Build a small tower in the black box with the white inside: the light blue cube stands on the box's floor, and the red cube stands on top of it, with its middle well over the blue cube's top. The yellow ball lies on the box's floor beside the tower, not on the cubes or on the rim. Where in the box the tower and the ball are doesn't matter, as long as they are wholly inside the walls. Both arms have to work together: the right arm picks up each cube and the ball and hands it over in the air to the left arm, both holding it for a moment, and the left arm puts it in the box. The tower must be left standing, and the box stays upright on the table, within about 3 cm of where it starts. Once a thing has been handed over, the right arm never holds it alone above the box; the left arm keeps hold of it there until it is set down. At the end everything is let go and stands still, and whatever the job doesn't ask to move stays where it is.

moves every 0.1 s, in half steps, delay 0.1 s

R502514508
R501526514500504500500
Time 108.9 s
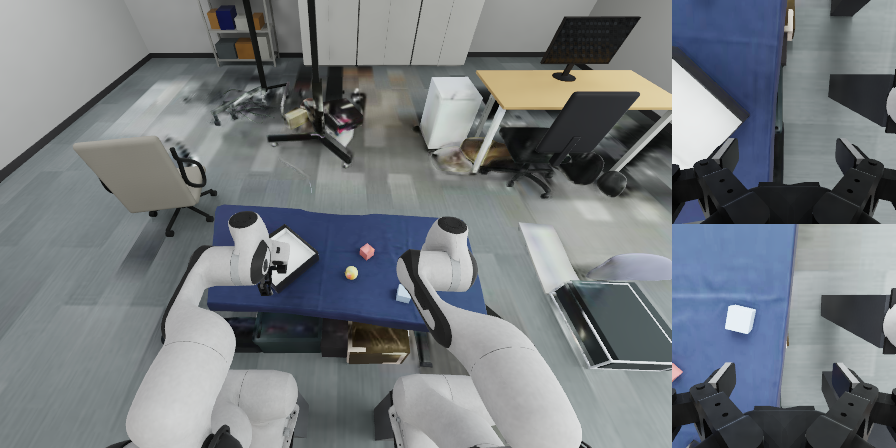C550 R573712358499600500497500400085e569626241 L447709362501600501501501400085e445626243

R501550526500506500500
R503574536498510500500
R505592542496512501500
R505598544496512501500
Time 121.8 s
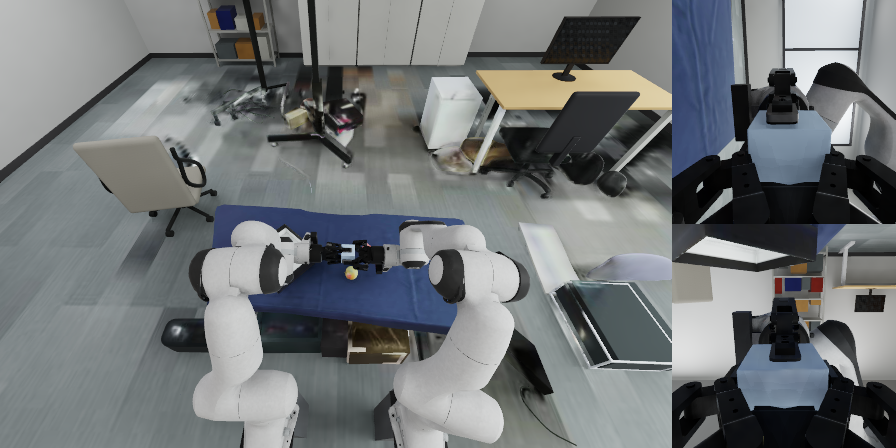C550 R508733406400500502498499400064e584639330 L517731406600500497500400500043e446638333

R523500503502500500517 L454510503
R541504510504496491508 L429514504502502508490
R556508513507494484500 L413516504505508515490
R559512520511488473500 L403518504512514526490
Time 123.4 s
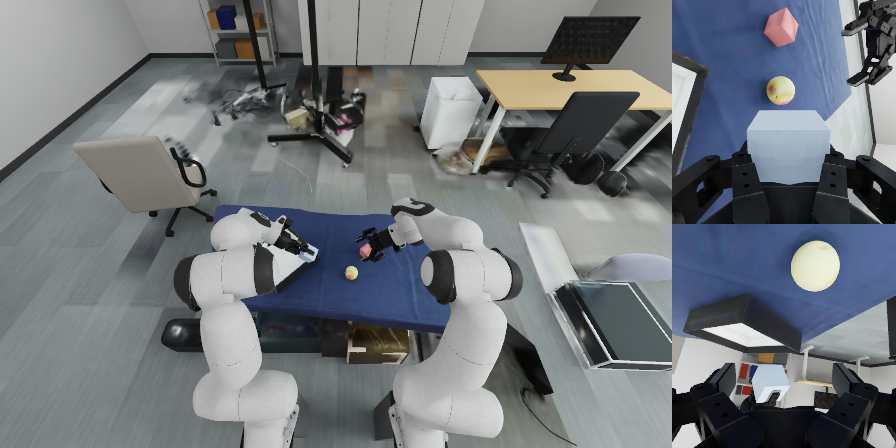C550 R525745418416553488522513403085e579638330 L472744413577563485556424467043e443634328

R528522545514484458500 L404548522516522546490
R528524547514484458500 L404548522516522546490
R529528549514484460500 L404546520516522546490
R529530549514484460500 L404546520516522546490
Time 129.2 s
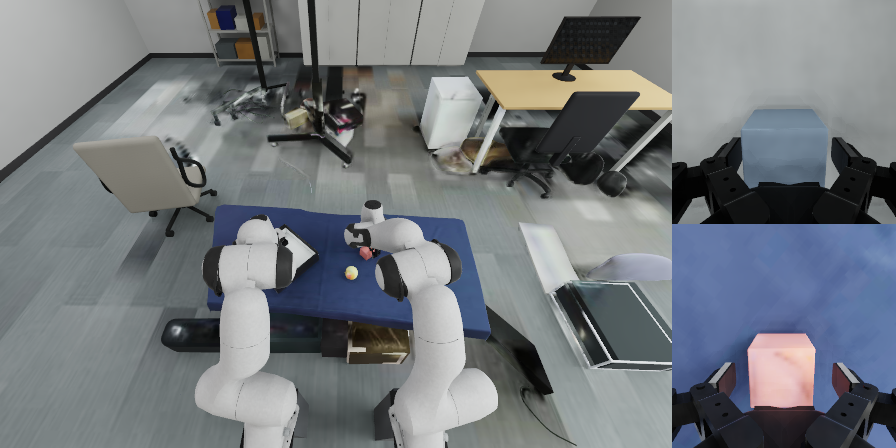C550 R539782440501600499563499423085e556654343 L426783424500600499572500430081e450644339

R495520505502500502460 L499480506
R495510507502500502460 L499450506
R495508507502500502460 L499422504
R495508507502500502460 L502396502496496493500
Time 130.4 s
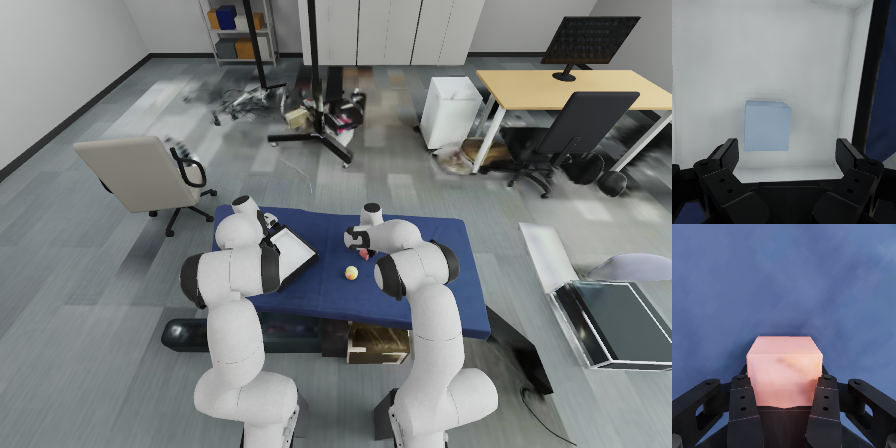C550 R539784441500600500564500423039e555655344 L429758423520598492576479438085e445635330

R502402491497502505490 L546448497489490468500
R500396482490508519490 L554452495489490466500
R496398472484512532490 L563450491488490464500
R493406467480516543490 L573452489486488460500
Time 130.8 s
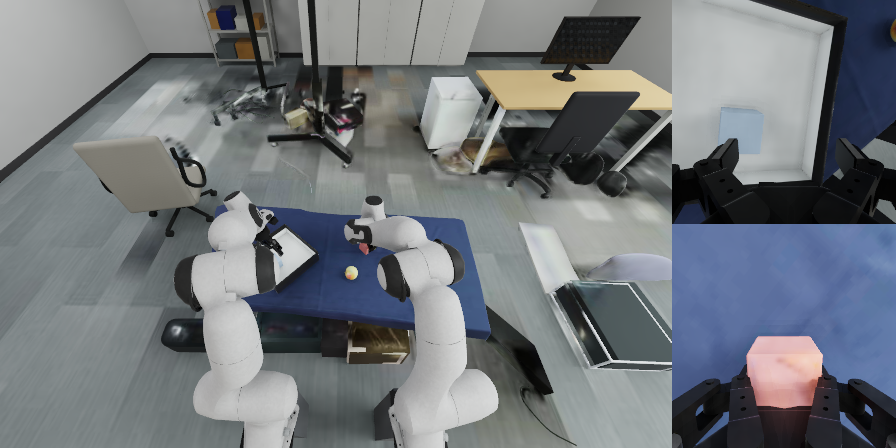C550 R538773443497600501562503421039e558651341 L435752421535593487575464445085e442634329

R491410465480514549490 L577452488485486458500
R484414461480514553490 L579456488485484456500
R475418458481512555490 L579460488485484458500
R466420452481512555490 L581464485483482459500
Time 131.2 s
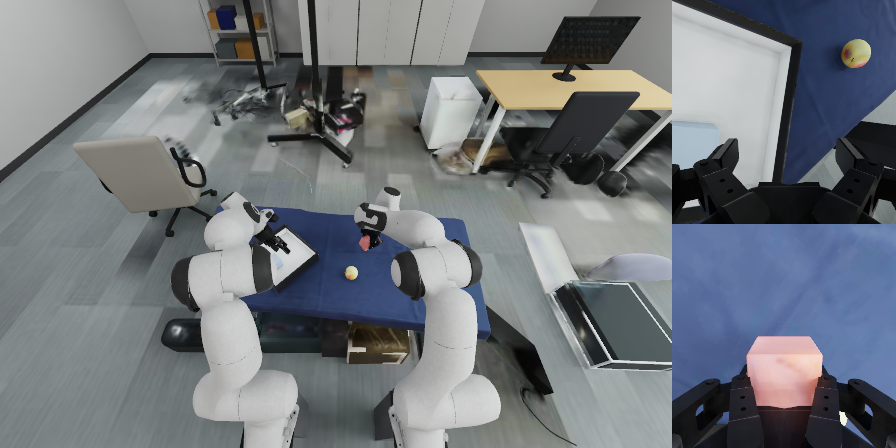C550 R537763440474596494552508415039e565647339 L445747418553583484570447452085e441634329

R463424449481512555490 L581468485483482459500
R458426443483512555490 L583472485483482457500
R457430440483512555490 L582476483483484457500
R455434432485512554490 L580478483483484457500
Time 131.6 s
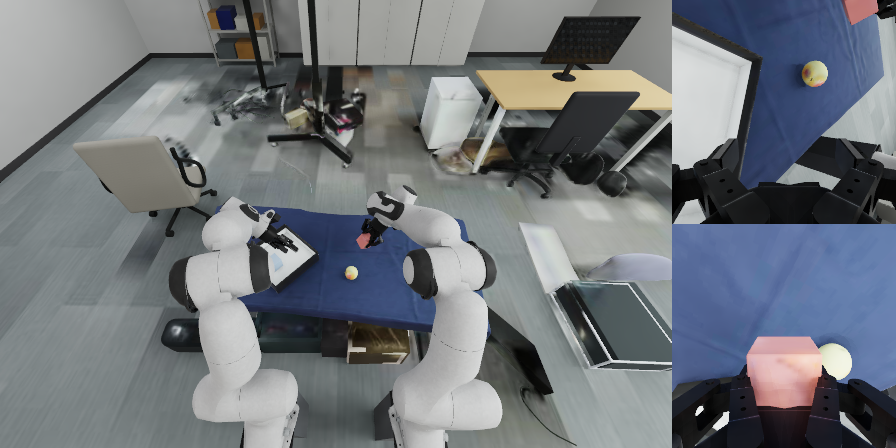C550 R532754436449585489541512410039e572645337 L456743416569570483561431462085e439634329

R454438426484512552490 L580478483483484457500
R453442422484514552490 L580476483483482457500
R453444420484514552490 L578474484483482457500
R453446420485514554490 L578474484483482457500
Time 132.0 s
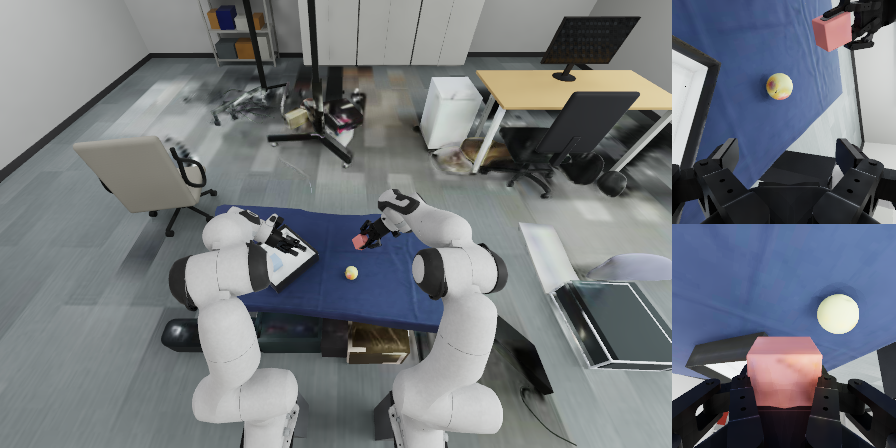C550 R526748430428569487529513405039e577643336 L467741413582554484549417473085e439635330

R453448420487514554490 L578472484483484457500
R455448422487516554490 L576472484483484457500
R455448422488516551490 L576470484483484457500
R455446422488516551490 L575470486483482457500
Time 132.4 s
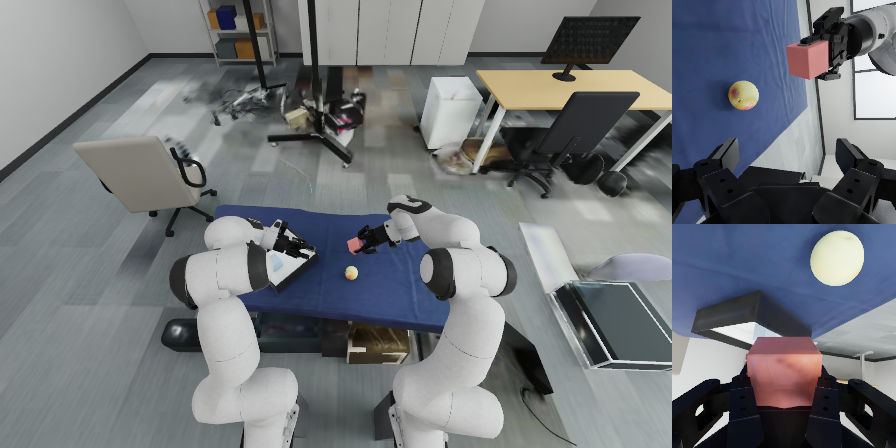C550 R520744422412546489517510402039e581642334 L478739410592536486534407483085e438636331

R458446425488516550490 L571470487483482459500
R469454439494512538490 L551474491487486468500
R474456446495512534490 L543476493490488471500
R478458452496512529490 L536474497490490473500
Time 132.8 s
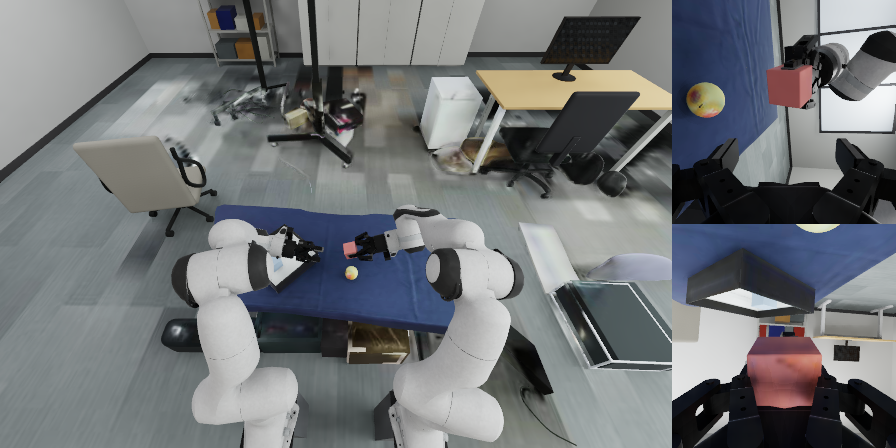C550 R514740415404525493508505400039e584642333 L488737407598520491519402493085e438637332

R478458455496512529490 L535474499492490473500
R481460457497510525490 L531478500493490475500
R486466464500508518490 L521482502494492481500
R489466468501506516490 L517482503496494482500
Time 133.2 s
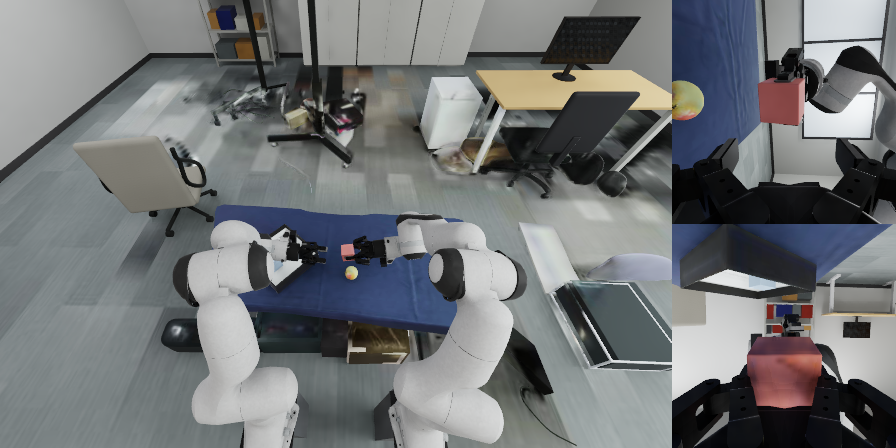C550 R511738411401513497503501400039e585642332 L493735406599510494510401497085e438638333

R490466469501508516490 L513482503497494484500
R488466470502508518490 L513480505499494484500
R487468468502508518490 L515482505499494484500
R487468468502508518490 L515482505499494484500
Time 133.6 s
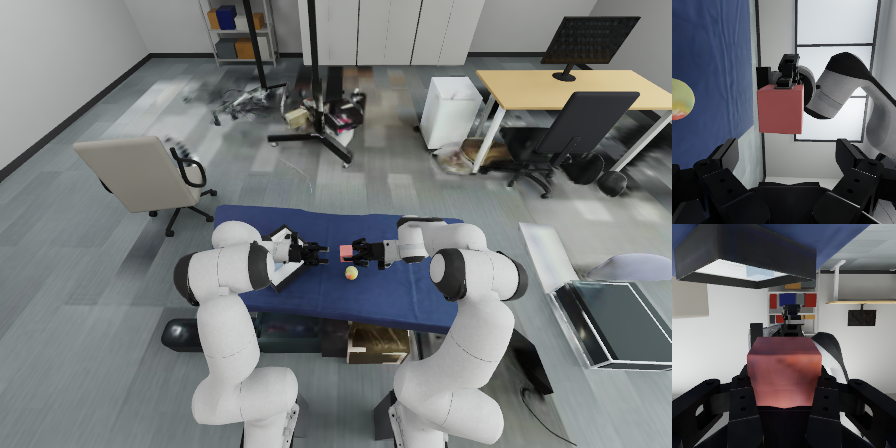C550 R509736409400507499501499400039e586642332 L495735405600506495506400499085e438638333

R492472473503506514490 L511484506499494486500
R496474478504506511490 L505486505500494488500
R499476484504506507490 L501486506500496490500
R499476486506504507490 L500486508502496491500
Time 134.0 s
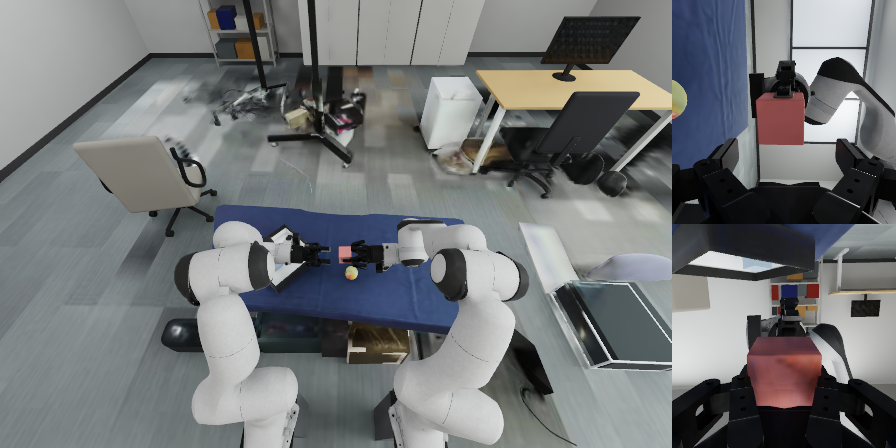C550 R508736407400503500499498400039e586641332 L497734405600504496504400501085e438638333

R499476486506504507490 L502486508502496491500
R499476486505504505490 L502488508503496493500
R499482486505504503490 L501494504
R501486487
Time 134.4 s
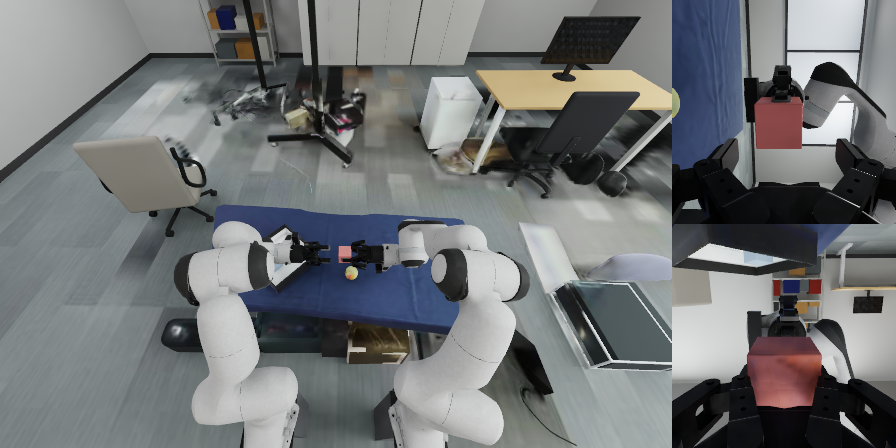C550 R508734407400500502498499400039e586641331 L497733406600501498501400501085e438638333

R500490492
R501494496
hold
hold
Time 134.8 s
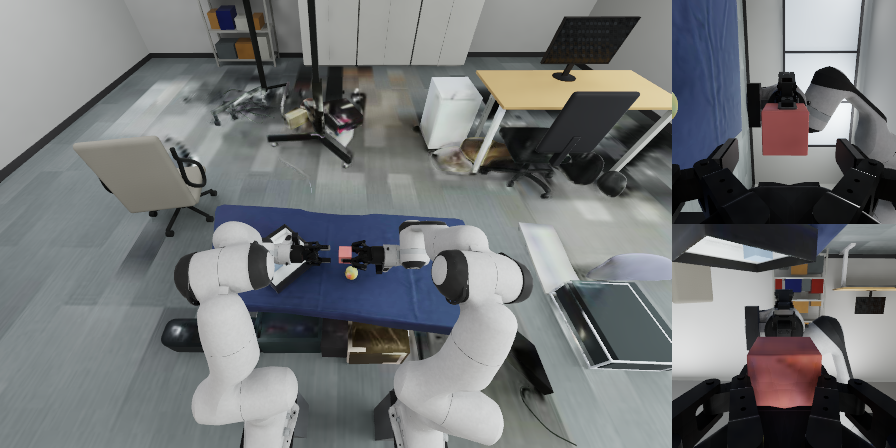C550 R508732405400500503497500400039e586639329 L497733406600500498500400500085e438639334

R500504502
R499504504
R499504504
R499504504
R499504504
R499504504
R499504504
R499504504
R499504504
R499504504
R499504504
R501502504
R501502504
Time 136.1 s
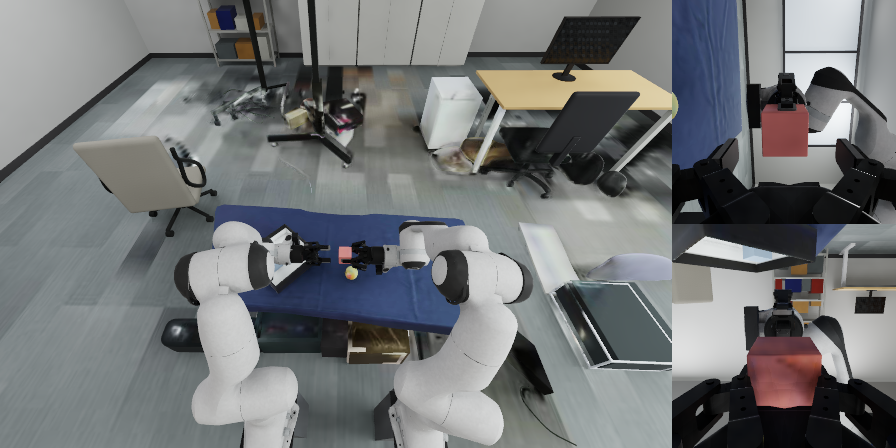C550 R508733405400500503497500400039e586639329 L497733406600500498500400500085e438639334

R501500504
hold
hold
hold
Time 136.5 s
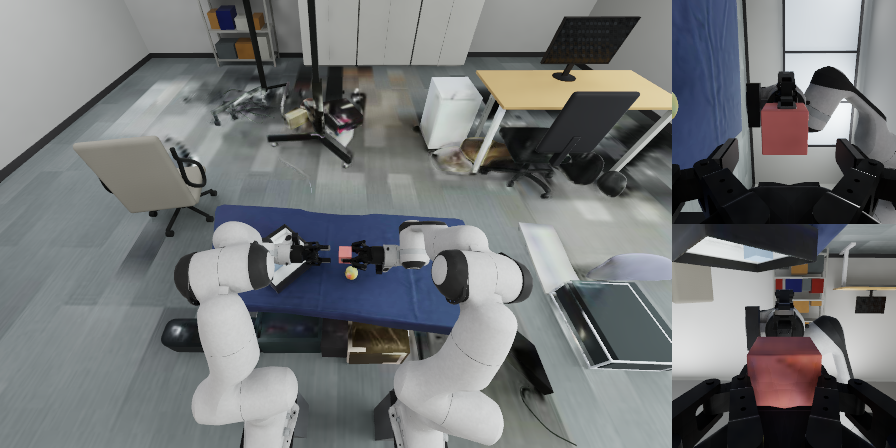C550 R508732406400500503497500400039e586639330 L497733406600500498500400500085e438639334

L512500498
L524500497
L548498494
L568500494
L581502495
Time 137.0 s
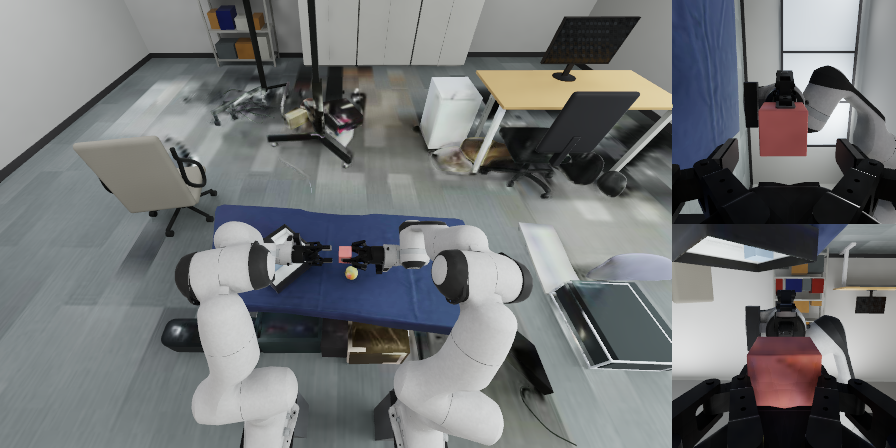C550 R508732406400500503497500400039e586639330 L500732406600499498499400500085e439639334

L585504497
L567504498
L549504498
L527504501501498506460
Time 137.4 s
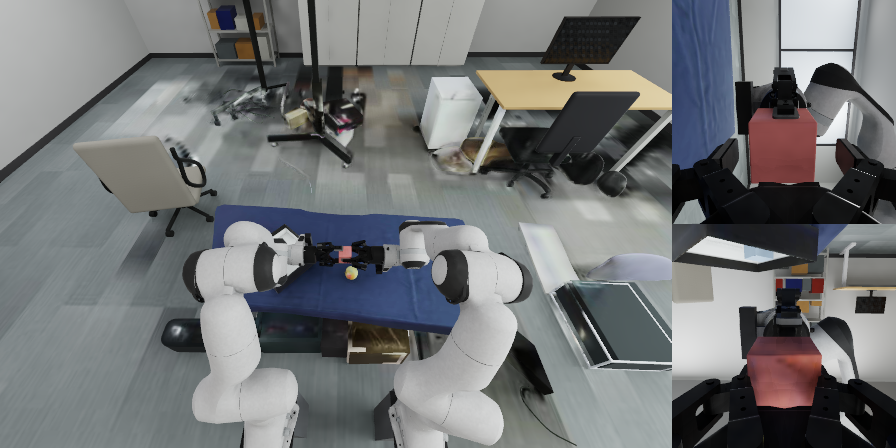C550 R508732406400500503497500400039e586639330 L511732405600498497498400501085e442639334

L513504501501498506460
L507504503501498506460
L505504503501498506460
L505502503501498504460
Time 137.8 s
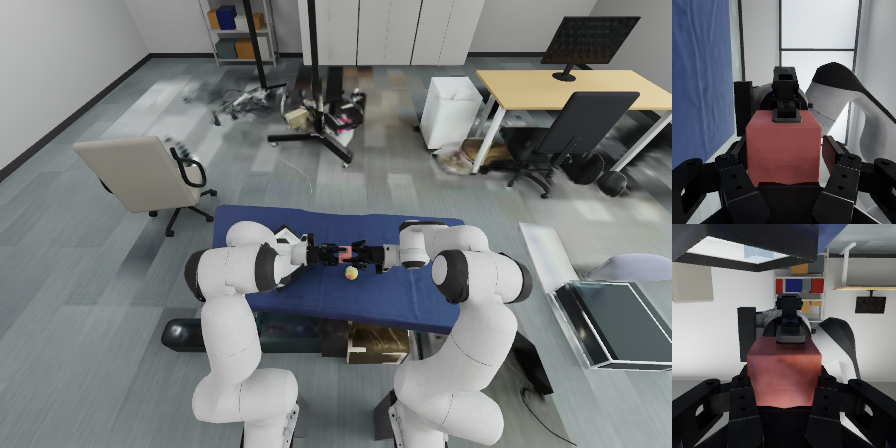C550 R508732406400500503497500400039e586639330 L513732405600498497498400501058e443638334

L506502501501498504460
L506496501500500502460
L508494500500500502461
L508494500500500502461
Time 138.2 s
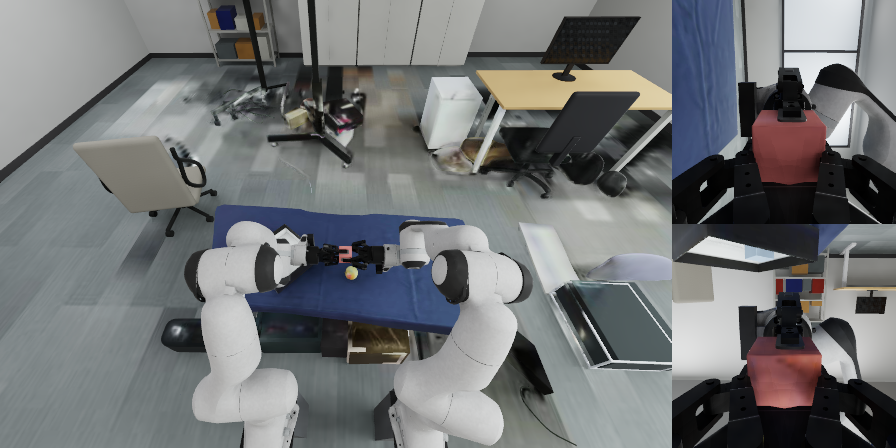C550 R508732406400500503497500400039e586639330 L513733405600499498500400501039e443638334

L508494500500500502461
R499502496498498500540 L506496499
R499502496498498500540 L506496499
R499502496498498500540 L506496499
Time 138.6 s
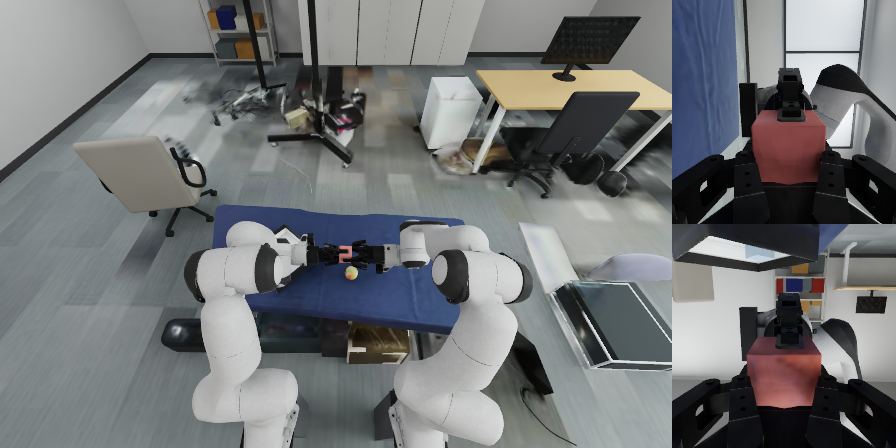C550 R508732406400500503497500400043e586639330 L514733405600501498501400500039e444638333

R502502498498498500537
R512502498500498500529 L474508501
R524500499500498500520 L452512504
R537504501502498489512 L426514507502502510490
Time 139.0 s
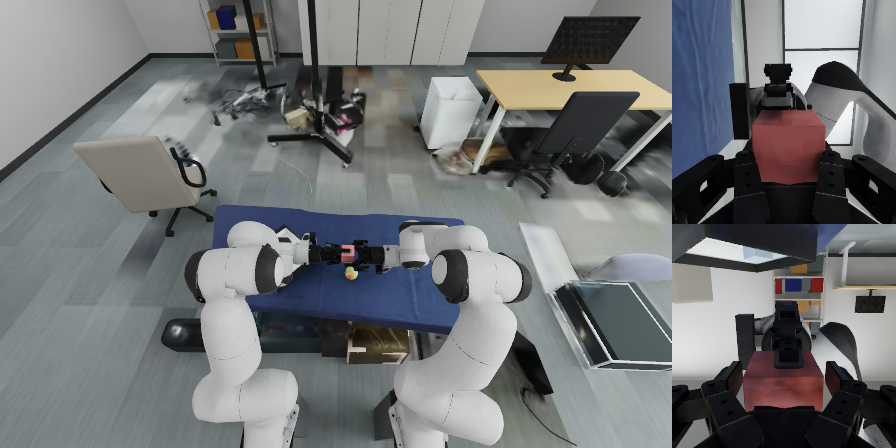C550 R508733405400500503497500400077e586640330 L515731405600500498500400499039e444637332

R546506503504496481500 L406514507506508519490
R546506505504494471500 L395514507513516532490
R542506508506494462500 L393512514516520539490
R533506510505494456500 L396514520518520545490
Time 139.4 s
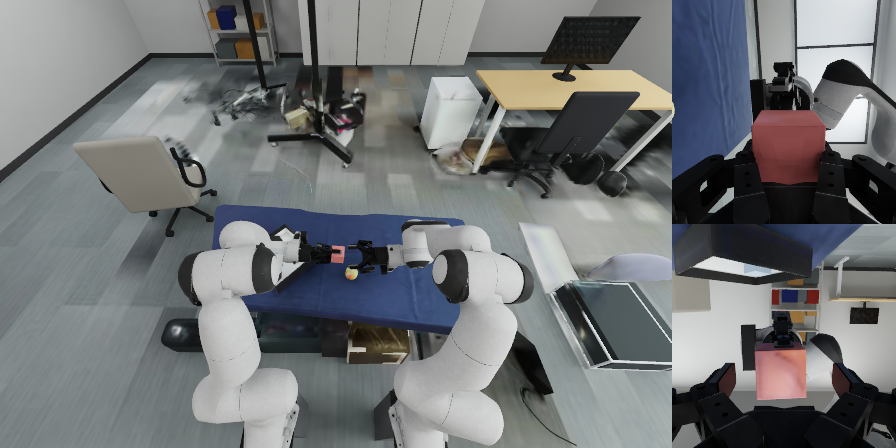C550 R513737405400508500500502400085e586639329 L503734405599510495510401495039e442636331

R526506509507494454500 L401518523516522548490
R518510507507494454500 L403524524516522550490
R516514507507494454500 L403528524516522550490
R513518505505494454500 L403532526516522550490
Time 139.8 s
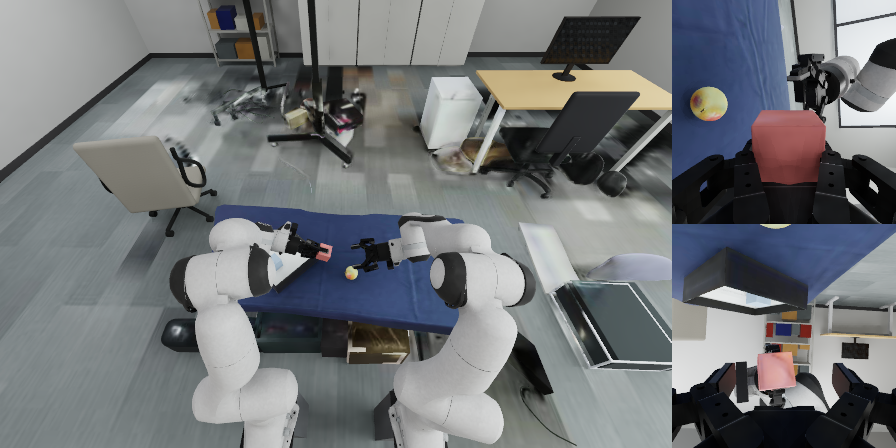C550 R516740407404528497504505400085e583635326 L489735408593534489532407483039e441633327

R514520507505494454500 L403532526516522550490
R512520508505496454500 L401534527516522550490
R510518510505496456500 L401534527517520552490
R508518511505496456500 L399532525517520552490
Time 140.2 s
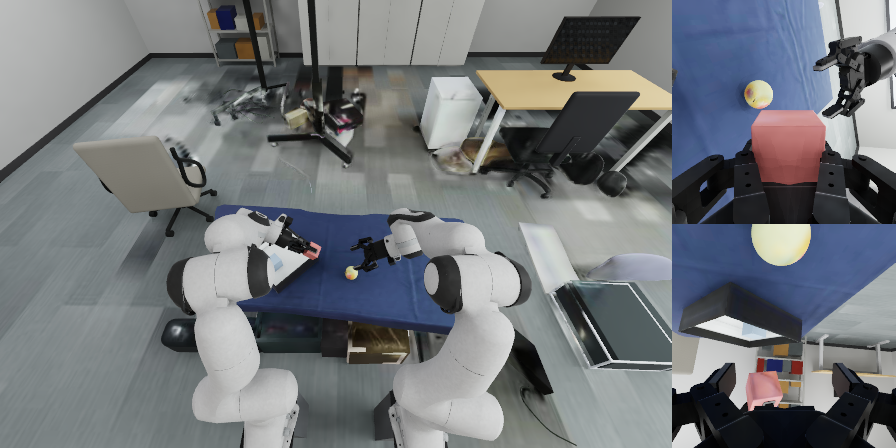C550 R517745407413549495510507401085e578633323 L476738412581556485551419470039e441632325

R506518511505496456500 L397532525515520552490
R506518511507496456500 L397530524515520552490
R506516511507496456500 L395530526515520552490
R508516511507496456500 L395530526515520552490
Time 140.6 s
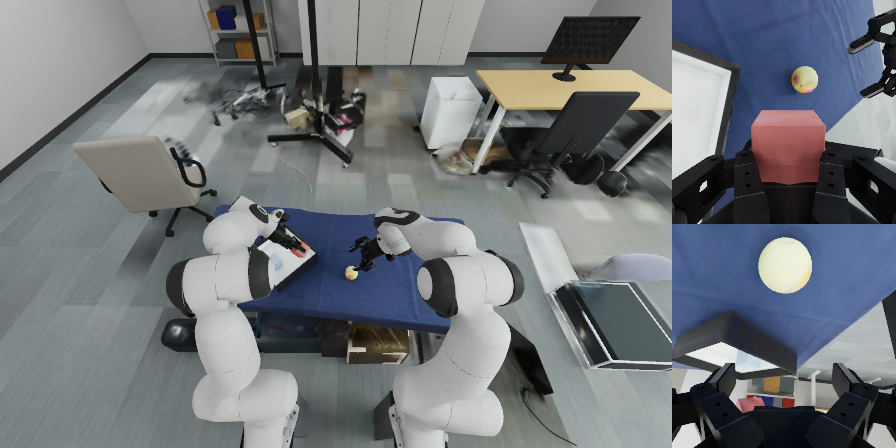C550 R517750408425566493516507401085e574632322 L462741415563576485565438457039e442631324

R508516511507498456500 L395530524515520550490
R508516511507498456500 L395530524515520550490
R508516511508498458500 L393530524517520552490
R508516511508498458500 L394534522517520552490
